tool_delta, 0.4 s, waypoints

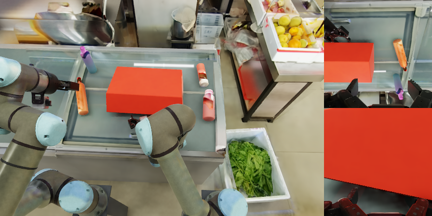R -148 1022 589, -32 36 87, 95 10 31, 85. L -387 617 480, 4 86 51, -100 1 7, 87. Camera 1056, 0 85 53, 100 0 0

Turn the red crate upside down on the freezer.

R489500501500496500499
